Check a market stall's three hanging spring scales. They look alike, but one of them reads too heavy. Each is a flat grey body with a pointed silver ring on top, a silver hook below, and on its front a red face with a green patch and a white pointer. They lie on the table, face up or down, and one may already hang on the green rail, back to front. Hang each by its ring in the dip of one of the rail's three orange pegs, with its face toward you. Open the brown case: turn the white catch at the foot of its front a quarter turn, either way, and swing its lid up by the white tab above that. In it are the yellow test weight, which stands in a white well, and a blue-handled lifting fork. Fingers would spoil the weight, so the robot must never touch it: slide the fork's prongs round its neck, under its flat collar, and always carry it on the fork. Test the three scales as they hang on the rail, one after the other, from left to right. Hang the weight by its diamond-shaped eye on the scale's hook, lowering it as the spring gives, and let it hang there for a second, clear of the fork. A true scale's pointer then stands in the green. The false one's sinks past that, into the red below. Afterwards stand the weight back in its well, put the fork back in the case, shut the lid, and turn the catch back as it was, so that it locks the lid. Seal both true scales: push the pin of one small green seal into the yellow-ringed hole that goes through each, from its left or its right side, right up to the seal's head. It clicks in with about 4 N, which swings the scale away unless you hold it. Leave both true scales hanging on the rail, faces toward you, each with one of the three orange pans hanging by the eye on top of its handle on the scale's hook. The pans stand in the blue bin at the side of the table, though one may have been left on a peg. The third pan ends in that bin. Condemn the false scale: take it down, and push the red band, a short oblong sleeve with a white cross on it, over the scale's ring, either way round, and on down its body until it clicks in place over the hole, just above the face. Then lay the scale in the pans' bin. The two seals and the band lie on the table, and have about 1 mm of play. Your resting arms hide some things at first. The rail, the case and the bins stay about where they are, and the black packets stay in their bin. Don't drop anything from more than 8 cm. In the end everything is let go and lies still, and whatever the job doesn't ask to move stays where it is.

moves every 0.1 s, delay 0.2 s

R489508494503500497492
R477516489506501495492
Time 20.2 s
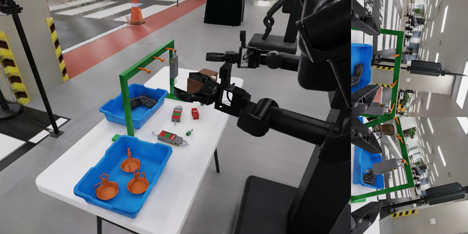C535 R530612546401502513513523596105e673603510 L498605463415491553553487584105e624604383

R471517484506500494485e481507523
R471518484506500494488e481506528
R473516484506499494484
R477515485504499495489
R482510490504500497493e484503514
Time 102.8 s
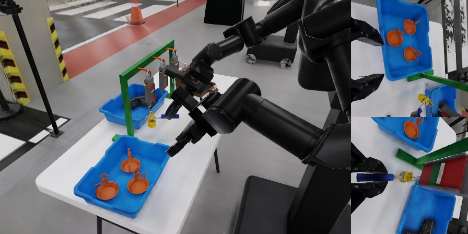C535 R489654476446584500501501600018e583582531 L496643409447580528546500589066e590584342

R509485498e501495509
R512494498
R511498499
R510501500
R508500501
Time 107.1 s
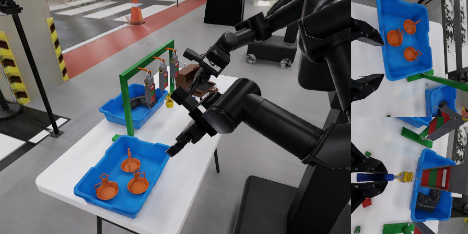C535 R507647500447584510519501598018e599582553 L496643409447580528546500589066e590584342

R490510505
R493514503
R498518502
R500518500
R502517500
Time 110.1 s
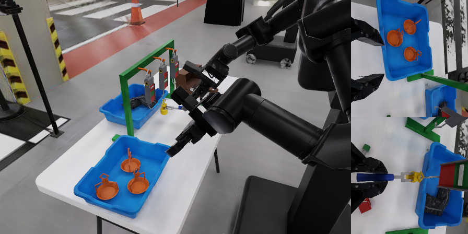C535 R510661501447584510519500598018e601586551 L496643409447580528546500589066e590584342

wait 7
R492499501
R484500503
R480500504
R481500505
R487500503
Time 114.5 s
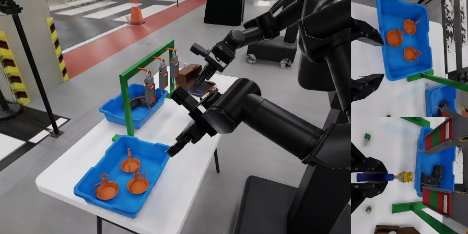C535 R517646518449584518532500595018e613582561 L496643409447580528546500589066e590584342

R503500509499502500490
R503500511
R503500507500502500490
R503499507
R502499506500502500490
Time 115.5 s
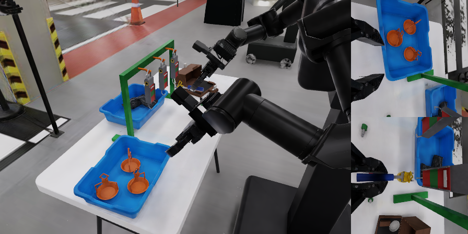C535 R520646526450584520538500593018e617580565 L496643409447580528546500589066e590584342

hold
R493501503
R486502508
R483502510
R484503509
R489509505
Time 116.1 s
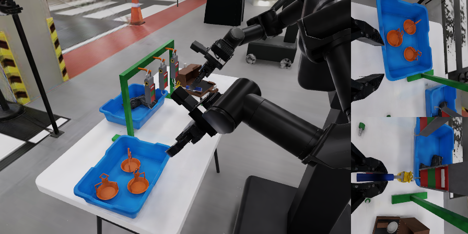C535 R517647527450584520537500593018e616580564 L496643409447580528546500589066e590584342

R492514504
R497518502
R500517501
R502516500
R501510499
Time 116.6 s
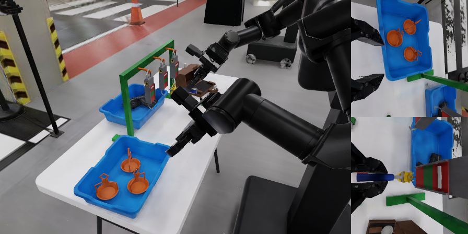C535 R513653529449584520537500593018e613581562 L496643409447580528546500589066e590584342

R501508500
R500508500
R501510500
R501510499
R501509500
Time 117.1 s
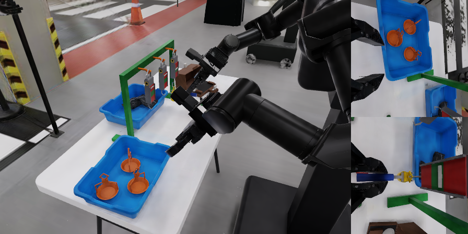C535 R513657529449584520537500593018e613582561 L496643409447580528546500589066e590584342

R501509500
R501506500
R501503499
hold
hold
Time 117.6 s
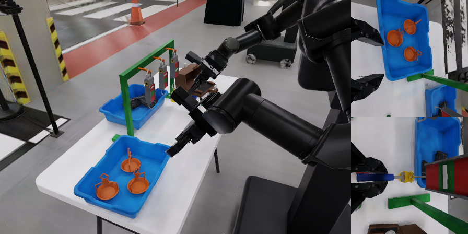C535 R513660529449584520537500593018e614583561 L496643409447580528546500589066e590584342

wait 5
R508501497
R516501494
R521501491
R520500491
R512500494
R504500498
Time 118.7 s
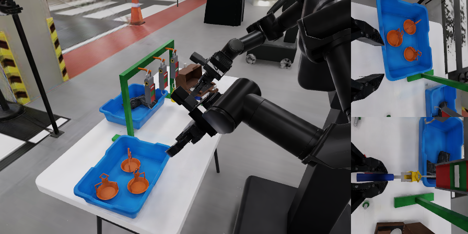C535 R520660527450584520538500593018e617584561 L496643409447580528546500589066e590584342

hold
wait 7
R493500503
R486500506
R481499508
R481499508
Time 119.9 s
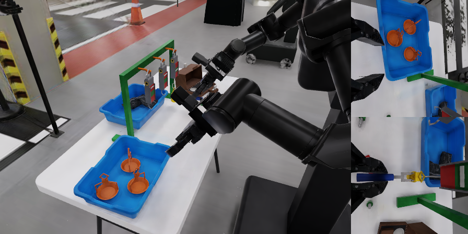C535 R518661527450584520537500593018e617584561 L496643409447580528546500589066e590584342

R487500506
R493500503
R497491500
R498481499
R497474500
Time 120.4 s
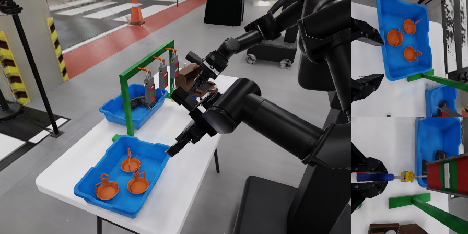C535 R513660529450584520538500593018e614583561 L496643409447580528546500589066e590584342

R498475501e502497503
R501478499e503499502
R504483497
R509490495
R512493494
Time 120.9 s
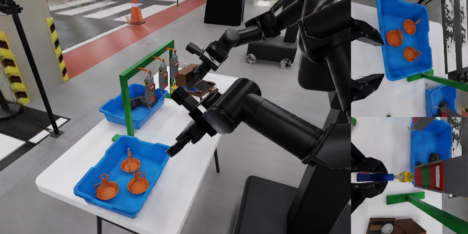C535 R513649529450584520538500593018e614581562 L496643409447580528546500589066e590584342

R509497495
R507499495
R508500496
R508501496
R507501497
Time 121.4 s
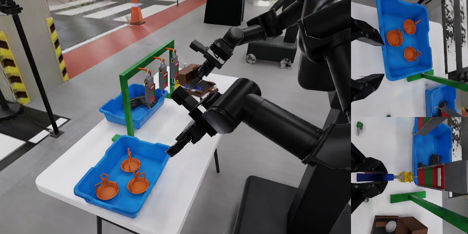C535 R518646527450584520537500593018e617581564 L496643409447580528546500589066e590584342

R507500497
R508501496
R507501496
R505501497
R502501499
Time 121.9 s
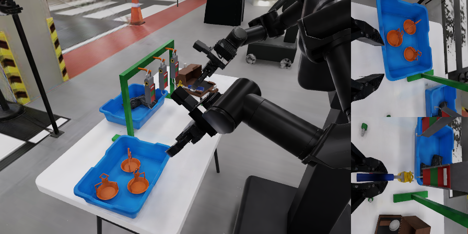C535 R521646526450584520537500593018e619581564 L496643409447580528546500589066e590584342

hold
hold
R507505512500505500490
R514508525500509500490
R518510531500509500490
R516509530500509500490
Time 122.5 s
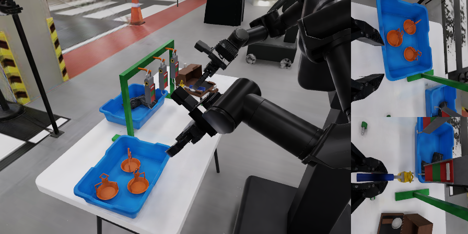C535 R524648531451584523543500590018e623581565 L496643409447580528546500589066e590584342

R516510530500509500490
R516510530500509500490
R517510531500510499490
R517509530500510500490
R516509529500509500490
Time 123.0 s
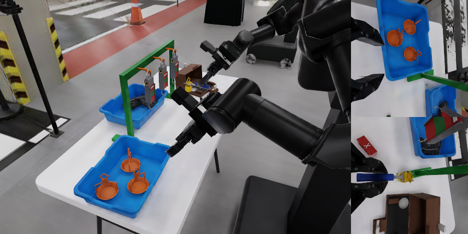C535 R532652545455584531556500583018e631579568 L496643409447580528546500589066e590584342

R514509524500507499490
R510506519500506500490
R505503511500503500490
R505503509500503500490
R505503510500503500490
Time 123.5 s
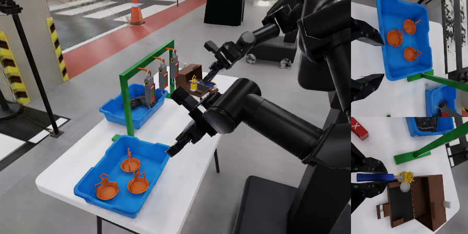C535 R538656557459584536567500574018e637577570 L496643409447580528546500589066e590584342

R506504511500503500490
R504503509
R504503507500502500490
R503502507500503500490
R504502507
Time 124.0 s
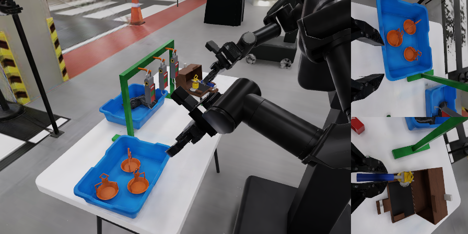C535 R540657562461584538570500572018e639576571 L496643409447580528546500589066e590584342

R504502508500502500490
R502502505
hold
hold
hold
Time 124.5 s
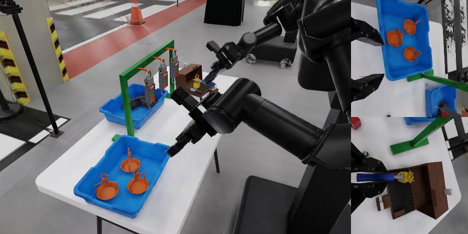C535 R542658564462584539572500570018e640576571 L496643409447580528546500589066e590584342

hold
R495506505
R490512511
R492513511
R494512508
R498513503
R499512501
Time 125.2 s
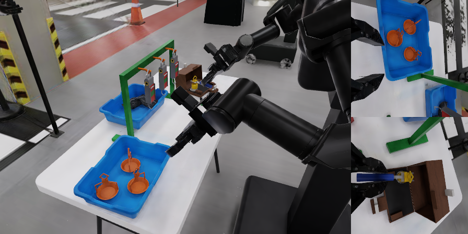C535 R538663567462584539572501569018e638577570 L496643409447580528546500589066e590584342

R500512500
R501513499
R502509500
R502506499
R507503493
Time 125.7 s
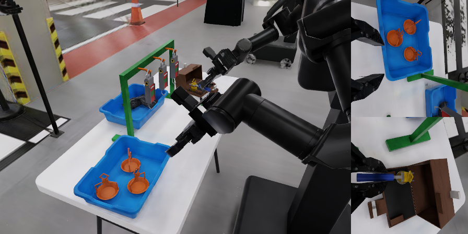C535 R538667568461584539572501570018e637579568 L496643409447580528546500589066e590584342

R512502487
R514502485
R509501492
R507501494
R508501494
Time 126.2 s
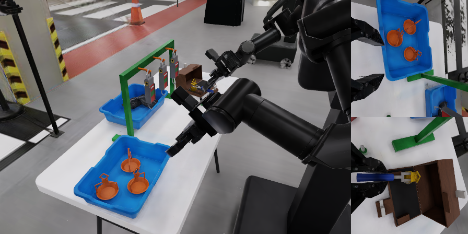C535 R542668564461584539572501570018e639580568 L496643409447580528546500589066e590584342

R508502492
R507501493
R507501494
R507501494
R507502494
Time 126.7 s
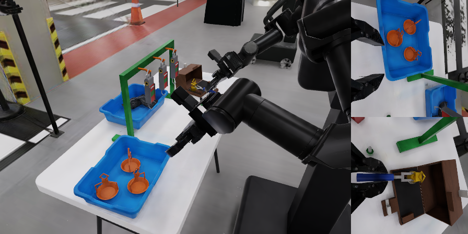C535 R544668561461584539572501569018e640580568 L496643409447580528546500589066e590584342

R504501496
R503501499
R502501500
hold
hold
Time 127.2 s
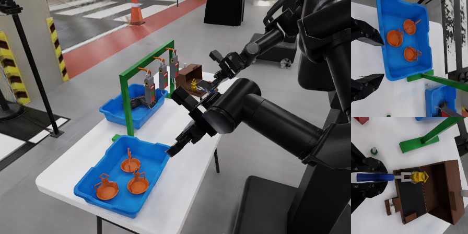C535 R546669559462584539572501570018e642579568 L496643409447580528546500589066e590584342

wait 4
R505497504500492500490
R510494508500484500490
R514492513501481499490
R512491511500480500490
R511491512500481500490
R512491513501481500490
R508492512501481500490
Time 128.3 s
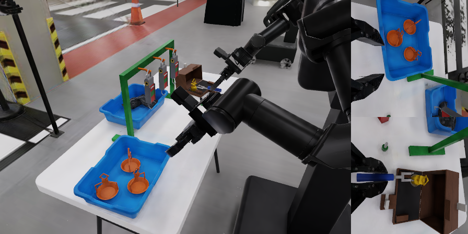C535 R551666563452584525548501588018e649567574 L496643409447580528546500589066e590584342

R507494513501481499490
R503495515501481500490
R502495517501482500490
R501496517501482500490
R498497517501482500490
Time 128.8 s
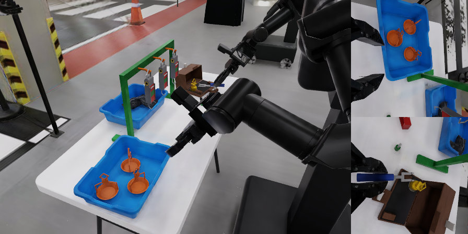C535 R555663569446584504509501600018e653555578 L496643409447580528546500589066e590584342

R498498518500482500490
R497497518500482500490
R496498519501482500490
R494498516501482500490
R493500516500482500490
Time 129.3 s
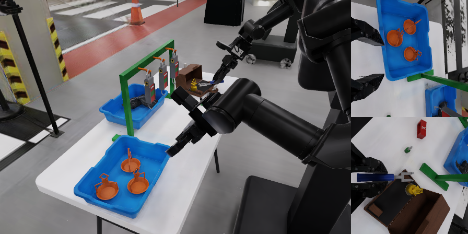C535 R555662575448584486476501597018e653554578 L496643409447580528546500589066e590584342

R491501517500482501490
R490503518501482501490
R490504517500482500490
R489504516500484501490e477523494
R490503516501488501490e479521494
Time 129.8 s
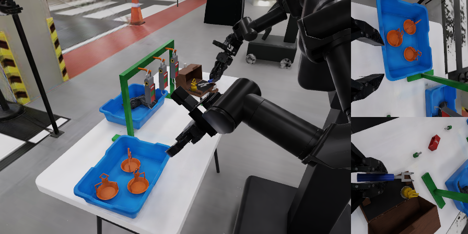C535 R552663582458584466439501580018e645560577 L496643409447580528546500589066e590584342

R493502513500491500490
R495501508500495500490
R493499508500496501490
R495500506500493501490
R494501508500493501490
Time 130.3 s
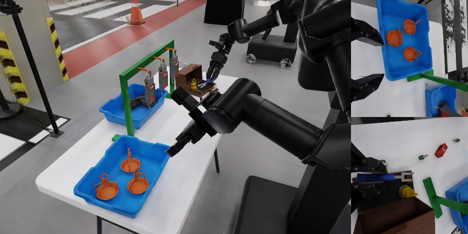C535 R549665587464584460427501568018e635568575 L496643409447580528546500589066e590584342

R494501508500493500490
R494501509500493500490
R495499506500497501490
R497499505
R499499502
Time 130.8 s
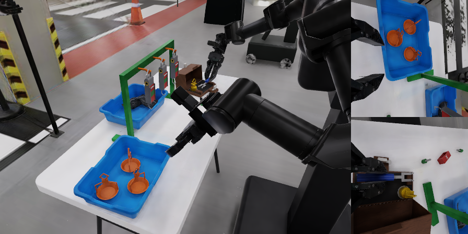C535 R547666589469584455419501558018e626572572 L496643409447580528546500589066e590584342

hold
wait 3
R498505500
R498509500
R499507499
R500506500
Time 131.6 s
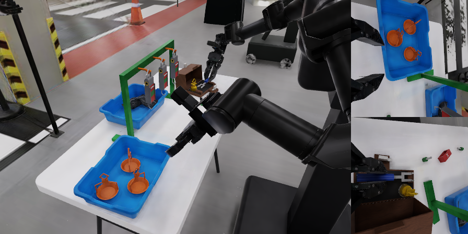C535 R547667590468584455419500559018e624573571 L496643409447580528546500589066e590584342

R499507500
R499507499
R499506500
R500504501
R500503500
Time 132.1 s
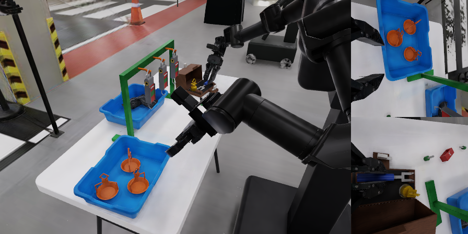C535 R546671589468584455419500559018e620575568 L496643409447580528546500589066e590584342

R500502501501500500514
R499501500500499500509
R500500499500499499507
Re502499501
hold
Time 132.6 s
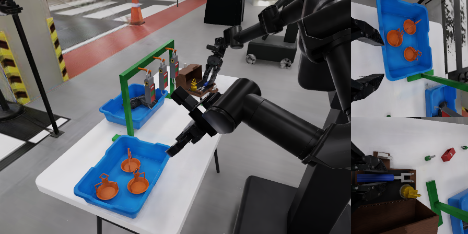C535 R546672589469584455419501558025e618576567 L496643409447580528546500589066e590584342

hold
hold
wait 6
R506482509500502500500
R511464517500503500500
R506467516501509500500
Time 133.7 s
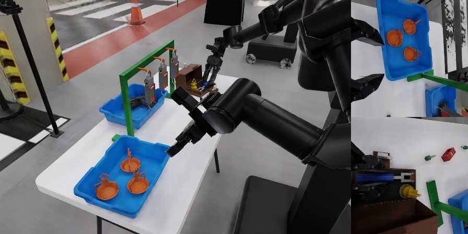C535 R547670590469584455419502559025e622574569 L496643409447580528546500589066e590584342

R498480505500514500500
R496487498499515499500
R496489500500517498500
R494490500500518499506
R494491499500518499506
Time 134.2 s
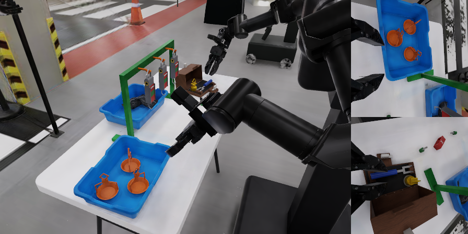C535 R548659596461585465436502576025e636565576 L496643409447580528546500589066e590584342

R494491500500518498507
R493491500500518498500
R493491501500518499500
R493491501500518499500
R493491502501518498500
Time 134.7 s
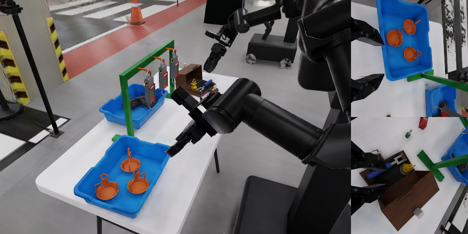C535 R544654598453586482470503595033e642560578 L496643409447580528546500589066e590584342

R491490502501518499500
R489490503500518499506
R489491503500518499506
R487490504500518499506e491513496
R486490505500517499500e488516495
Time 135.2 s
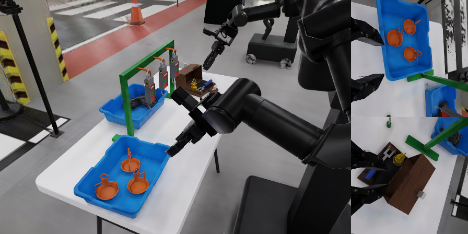C535 R541650600453588500505503600037e641561578 L496643409447580528546500589066e590584342

R484492505499517500500
R483492507500517500500
R480491509500517499500
R476491510500516500500
R473491511500513500500
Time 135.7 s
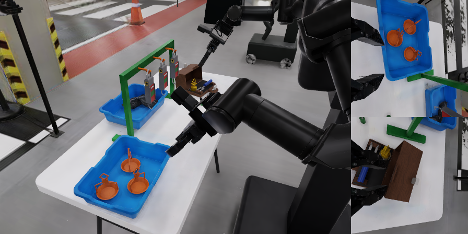C535 R534647603458590515536501593040e632567575 L496643409447580528546500589066e590584342

R475494510499510500500
R477493509499508501500
R488496505500505500500
R490497504500504500500
R489498504500504500500
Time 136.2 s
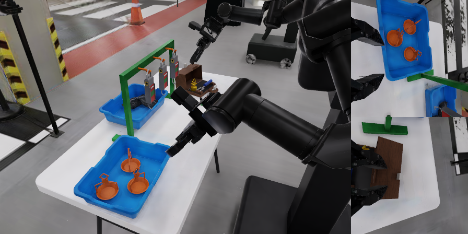C535 R524644607461590522551501586040e620570571 L496643409447580528546500589066e590584342

R488497504500504500500
R490497504500503500500
R491497504500503500500
R492498503
R492498502500503500500
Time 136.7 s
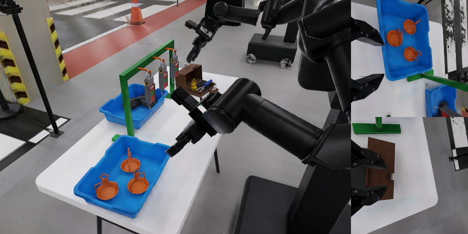C535 R519643609463590524557501582040e614569570 L496643409447580528546500589066e590584342

R492498503500503500500
R494498501
R497498501
hold
hold
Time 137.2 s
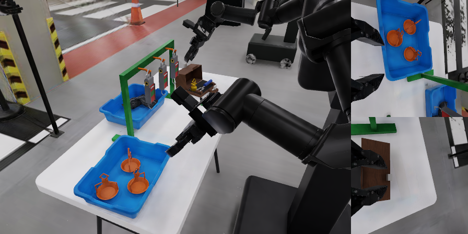C535 R517643610464590525559501581040e610569568 L496643409447580528546500589066e590584342

R498499500
R498499500
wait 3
R497508503
R494517506
R493521506
R493521506
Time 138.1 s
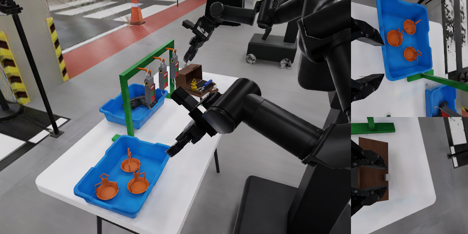C535 R515645611464590525559501581040e608569568 L496643409447580528546500589066e590584342

R496513504
R499507502
R499502502500500500476
R500501500500500500476
R500500500500500500482
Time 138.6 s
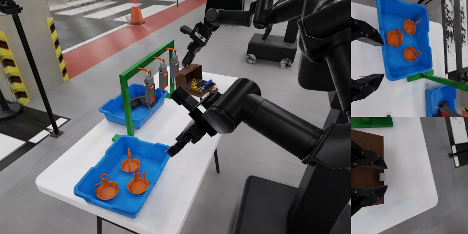C535 R513652613464590525559501581035e603568565 L496643409447580528546500589066e590584342

R500500500500500500494
hold
hold
hold
R512492492502500502500
R522483484504500505500
